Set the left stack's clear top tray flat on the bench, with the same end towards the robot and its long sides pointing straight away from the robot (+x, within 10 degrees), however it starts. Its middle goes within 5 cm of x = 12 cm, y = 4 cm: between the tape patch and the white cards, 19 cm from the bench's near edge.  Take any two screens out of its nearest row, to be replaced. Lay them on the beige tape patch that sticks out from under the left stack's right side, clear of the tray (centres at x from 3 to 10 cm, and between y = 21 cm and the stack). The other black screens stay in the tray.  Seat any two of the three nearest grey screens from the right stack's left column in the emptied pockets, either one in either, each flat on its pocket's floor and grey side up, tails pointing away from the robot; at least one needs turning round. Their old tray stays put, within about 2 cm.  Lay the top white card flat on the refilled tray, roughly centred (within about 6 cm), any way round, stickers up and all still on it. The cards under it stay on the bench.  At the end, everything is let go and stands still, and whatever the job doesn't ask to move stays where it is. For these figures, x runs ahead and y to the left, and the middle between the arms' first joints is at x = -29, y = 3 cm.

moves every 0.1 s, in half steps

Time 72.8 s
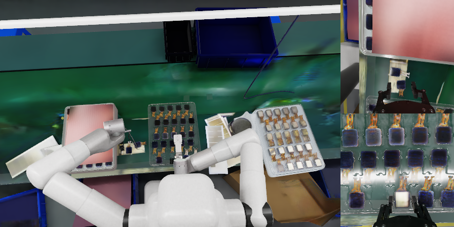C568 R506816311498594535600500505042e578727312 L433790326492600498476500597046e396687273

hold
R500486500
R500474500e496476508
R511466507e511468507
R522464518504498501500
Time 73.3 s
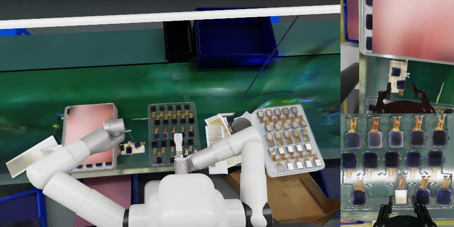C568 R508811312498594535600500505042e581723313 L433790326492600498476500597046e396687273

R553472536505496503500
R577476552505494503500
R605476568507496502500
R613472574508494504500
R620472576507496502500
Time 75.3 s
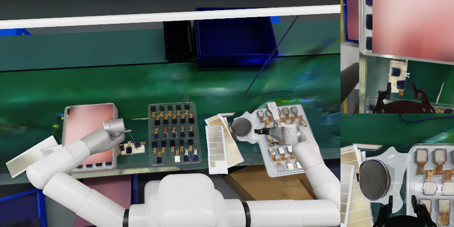C568 R622792346492592538599502515042e640706248 L433790326492600498476500597046e396687273

R594526467494506495500
R578526469494504495500
R550518480
R533512486
R515506493
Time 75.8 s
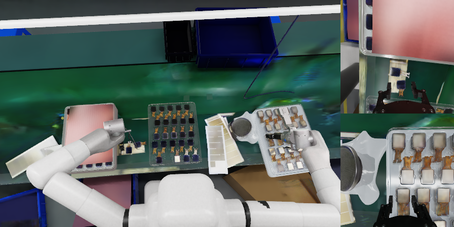C568 R637796341495593535599501513042e640706244 L433790326492600498476500597046e396687273

R507504496e499490504
R501504497e500490506
R501512489
R503512489
hold
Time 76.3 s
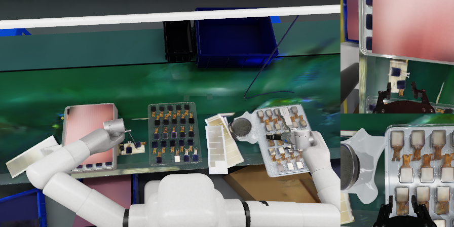C568 R637796340495594535599501513042e640705244 L433790326492600498476500597046e396687273

hold
hold
hold
hold
hold
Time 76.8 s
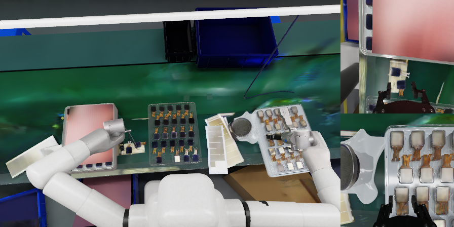C568 R637796340495594535599501513042e640705244 L433790326492600498476500597046e396687273

hold
R500504500
R500506500
R498508501
R500508500
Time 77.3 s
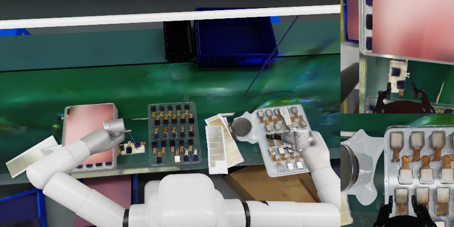C568 R637797341495593535599500513042e640705245 L433790326492600498476500597046e396687273

R500508500
R500510500
R497510499
R497508499
R500508500498498501500
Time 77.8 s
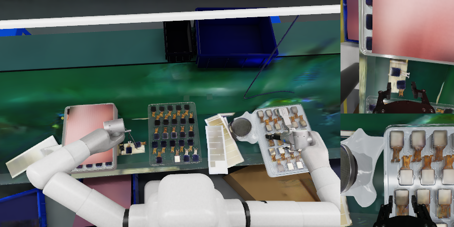C568 R637799341495594535599500513042e640705246 L433790326492600498476500597046e396687273

R500508500
R500510500
R497508499
R497506499
R497506499
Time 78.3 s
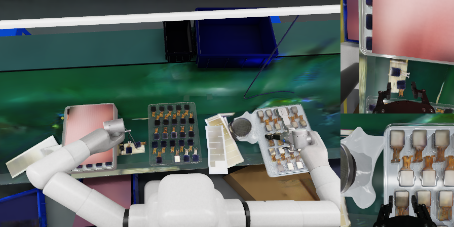C568 R637800342495594535599501514042e640706247 L433790326492600498476500597046e396687273

R499508498
R501508497
R499508498
R499508498
R499508498
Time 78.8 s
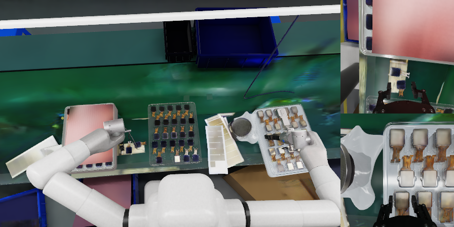C568 R637802342495594535599500514042e640706248 L433790326492600498476500597046e396687273

R499508498
R499508496
R499508496
R499508498
R499508498
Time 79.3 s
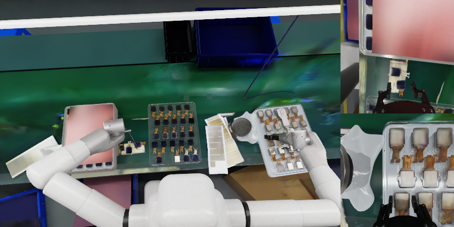C568 R637803342495593535599500514042e640706248 L433790326492600498476500597046e396687273

R500500500
R500500500500500500500
hold
hold
hold
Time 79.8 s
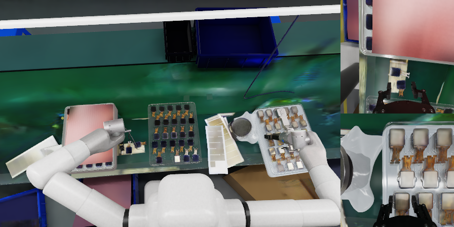C568 R637803342495593535599500514042e640706248 L433790326492600498476500597046e396687273

hold
R499502498500500500480
R499502498500500500480
R499500498500500500487
R499500498500500500490
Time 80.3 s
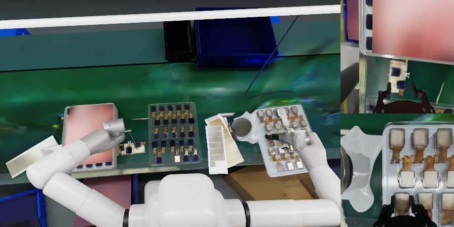C568 R637803342495593535599500514033e640706248 L433790326492600498476500597046e396687273

R500500500500500500490
R500500500500500500490
R500488500
R500478500
R495462504502498499490
R490452507502494499490
R461460510503480501490
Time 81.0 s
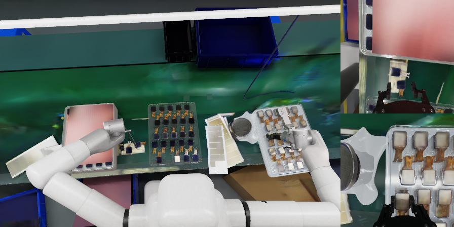C568 R636797341494594534598500518033e640705246 L433790326492600498476500597046e396687273

R439472513504468499490
R407478510504452499490
R385478513504440499490
R372478512504434499490
R369478509504432499490
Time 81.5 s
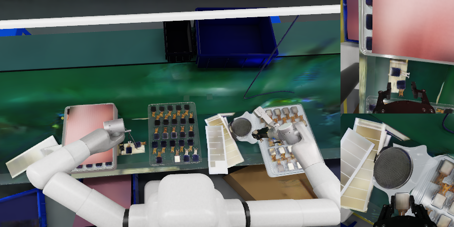C568 R611792342480594529578497562033e639706250 L433790326492600498476500597046e396687273

R369484503502430499490
R372488498502430499490
R375494488502428499490
R377500482499428498490
R383508473499428498490e482528564
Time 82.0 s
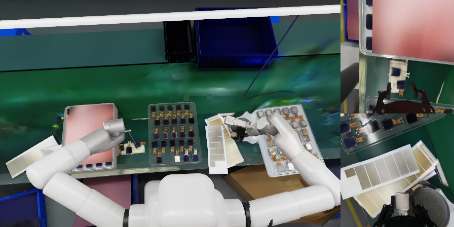C568 R580791339469594513525495597033e637708264 L433790326492600498476500597046e396687273

R386512470499426498490e476534566
R386524456494428500490
R385524458496428499490
R384520465497428499490
R382520463497428499490
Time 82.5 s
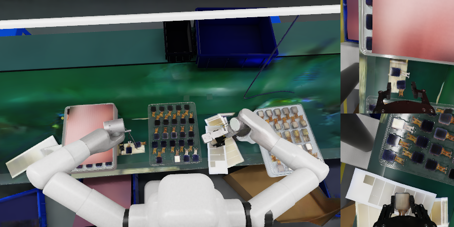C568 R552796329470595489460498592033e627715283 L433790326492600498476500597046e396687273

R380522464498428501490
R379524462498428501490
R379526462499432498490
R377528463500432500490
R379530460498434501490
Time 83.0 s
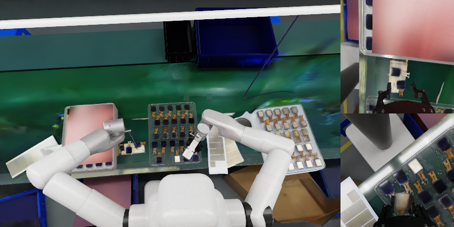C568 R523803320483594472414499551033e603720304 L433790326492600498476500597046e396687273

R381532459497436499490e361506566
R387532460497440499490e357498553
R394526468500444500490
R411520475500454500490
R428518476500464500490
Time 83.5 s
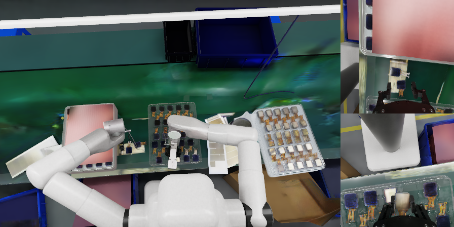C568 R499810311499594466400500505033e573722314 L433790326492600498476500597046e396687273

R453514483500476500490e428482505
R471508488500484500490e447470506
R489500505504492499490
R494496506
R499498504
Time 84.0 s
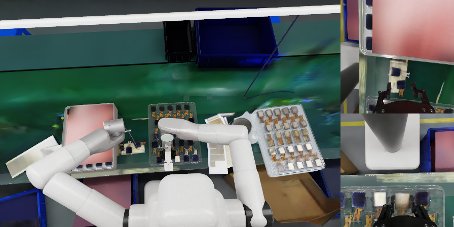C568 R494812309502594466400500495033e564720315 L433790326492600498476500597046e396687273

R499498503
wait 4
R499502498500500506490
R501504497500500515490
R508506498498498515490
R509506495498498515490e528486502
R505506494499500517490e530486501
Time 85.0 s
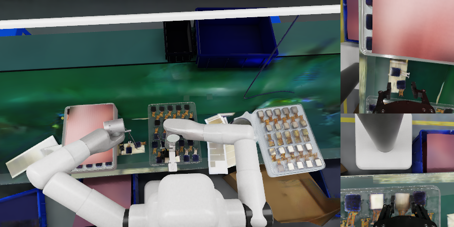C568 R493813308490593465401487494033e569719315 L433790326492600498476500597046e396687273

R510504499500498513490
R508506500
R505508496
R503508495
R501508497
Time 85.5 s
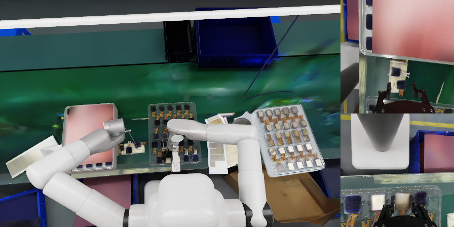C568 R494814308486593465402483494033e572719315 L433790326492600498476500597046e396687273

R501508497
R501508497
R501508497
R501508497
R501508497
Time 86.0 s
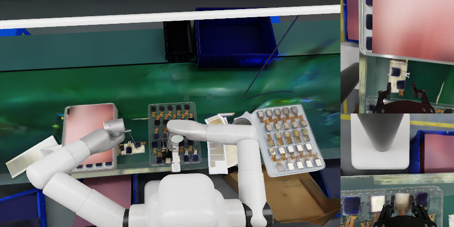C568 R494815308486593465402483494033e572719315 L433790326492600498476500597046e396687273

R501510497
R502510499
R500500500
hold
R502500499
hold
R504500499
R506498500
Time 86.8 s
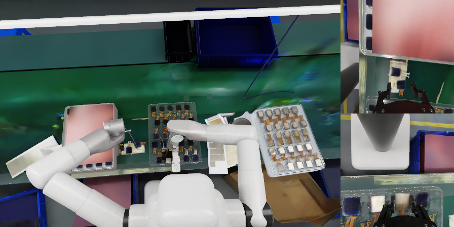C568 R494815308486593465402483494033e572720315 L433790326492600498476500597046e396687273

R506500500
R506500500501500496490
R504502499500498487490
R500504500500498481490
R497506499502500479490
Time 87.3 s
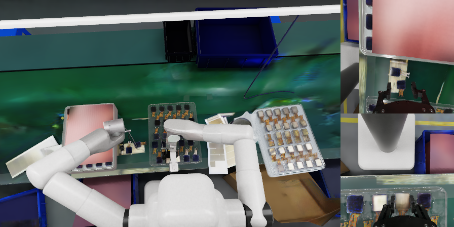C568 R495816308495594465400492494033e568719315 L433790326492600498476500597046e396687273

R496506499504500478490
R496504499502498487490
Re484490501
Re496490501
hold
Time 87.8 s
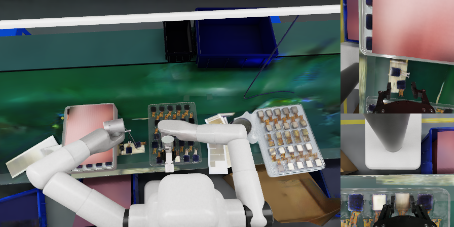C568 R494816308503594466400500493033e561718315 L433790326492600498476500597046e396687273

hold
hold
R502500499500500500514
R502500499500500500510
R500498500500500500507
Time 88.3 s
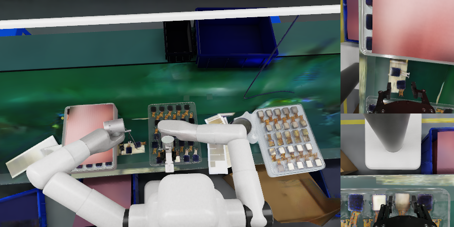C568 R494816308503594466400500493042e561718315 L433790326492600498476500597046e396687273

hold
R500486500e499476503
R500474500e499468504
R503466501498500507500
R505464494492502515500
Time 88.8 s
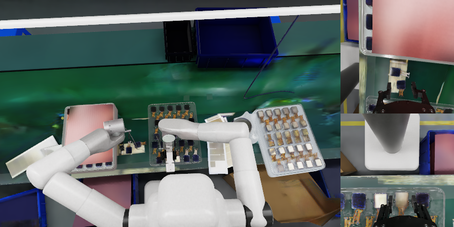C568 R495811307499593464400497493042e565714315 L433790326492600498476500597046e396687273

R511466482480504531500
R513468473470504545500
R525470467463510557500
R530468461459512565500
R543482457470518559500
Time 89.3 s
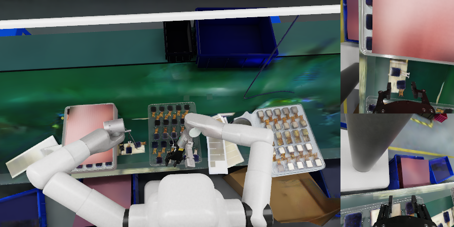C568 R498802300456569443414450505042e591721310 L433790326492600498476500597046e396687273

R548498458483526553500
R551508455491530545500e630570399
R551516461499532536500e614560387
R549522462505534530500
R551528463508536525500
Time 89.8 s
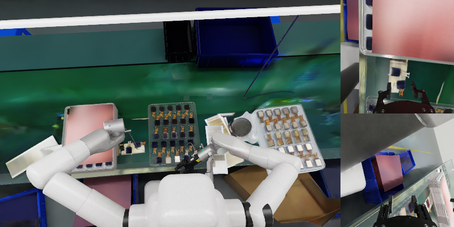C568 R509805292422547460442422521042e619733286 L433790326492600498476500597046e396687273

R551530463509536522500
R552532465510536520500
R553534463512536519500
R555536462512538519500
R559538461515540521500
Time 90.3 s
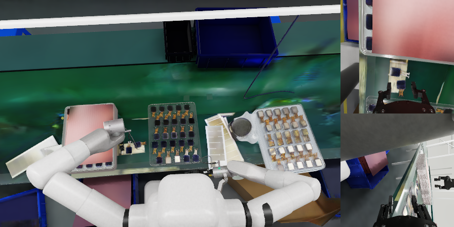C568 R521811286405531496469408523042e631733266 L433790326492600498476500597046e396687273

R563540460515544521500
R566536471513550515500
R567530481513554509500
R568520496512560505500
R565514501511562503500e497524444
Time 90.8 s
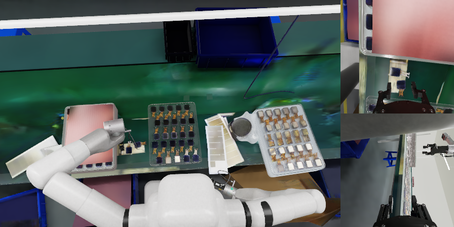C568 R538816287414516548490402515042e633736253 L433790326492600498476500597046e396687273

R562508504511560503500e490534442
R564510505511562503500
R560510504511562503500
R556508506512560505500
R545506505510550505500
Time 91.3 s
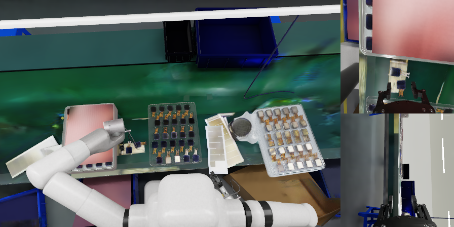C568 R554816292453504588499400505042e628746241 L433790326492600498476500597046e396687273

R536508501507540502500e467536427
R524506509506528500500e473524433
R519510509503522501500
R506506513500512500500
R495502518
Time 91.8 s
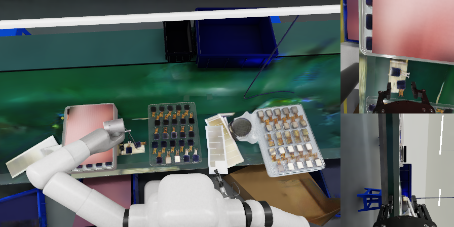C568 R559817295471500596500400500042e623752231 L433790326492600498476500597046e396687273

R495500512e495500483
R498498507e496500480
R503502497
R501502497
hold
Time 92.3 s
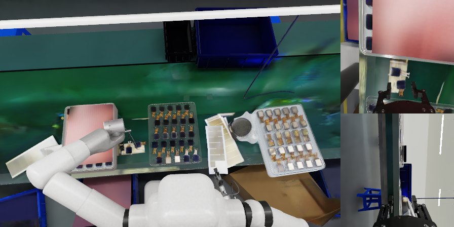C568 R558817296471500596500400500042e622752229 L433790326492600498476500597046e396687273

hold
R499500498500500500460
R500500500500500500460
R500500500501500502471
R500500500501500502491
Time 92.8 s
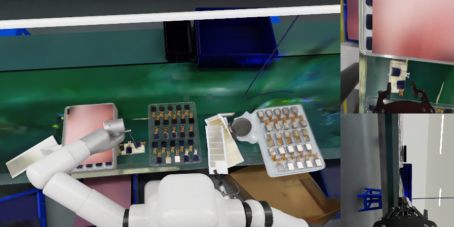C568 R558817296471500596501400500002e622752229 L433790326492600498476500597046e396687273

hold
hold
hold
R498494501
R496486501
R492468502
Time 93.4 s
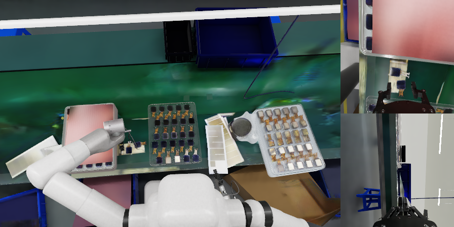C568 R558815297471500596501400500002e623751229 L433790326492600498476500597046e396687273

R490454501e516472478
R483452507498492501499e521466485
R485460513497486499499
R480472525499474498499
R478484536499464498499
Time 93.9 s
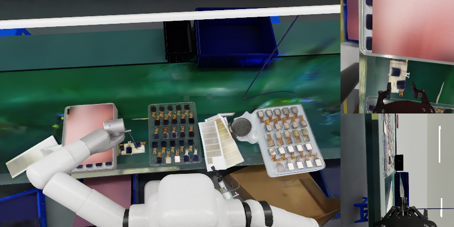C568 R553806300458501591501400502002e628743231 L433790326492600498476500597046e396687273

R474488546499458498499
R474486550501456497499e522470545
R473484554503454497499e517476541
R477488555501454496499
R477488555501456496499
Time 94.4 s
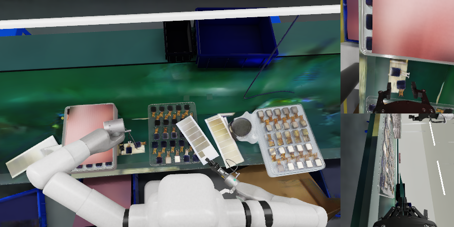C568 R544804310424504565499400504002e633738243 L433790326492600498476500597046e396687273

R476486558503456497499
R476486558503456497499
R477484560503458497499
R477488555503468497499
R476492551503474497499
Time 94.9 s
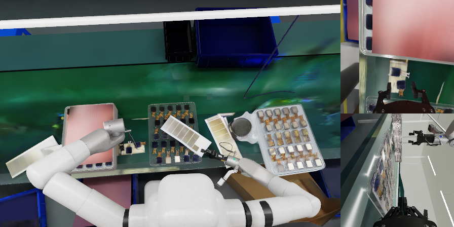C568 R538803321406506533495400504002e630741253 L433790326492600498476500597046e396687273

R474502537501484496499
R473508535500492494499
R472514523500496492499
R474516523500500492499
R479512515
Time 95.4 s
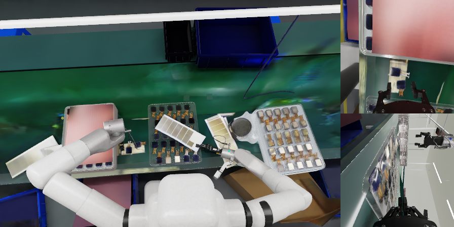C568 R532806328405512528488401504002e627746259 L433790326492600498476500597046e396687273

R486508510499500498499
R493504504
hold
hold
hold
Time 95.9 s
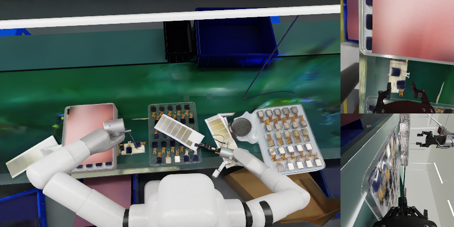C568 R531807329405513528488401504002e626747260 L433790326492600498476500597046e397687274

L511502496500500500460
L523504493498500501460
L553508483499502503467
L577512478499502504486
L597518470497504505500
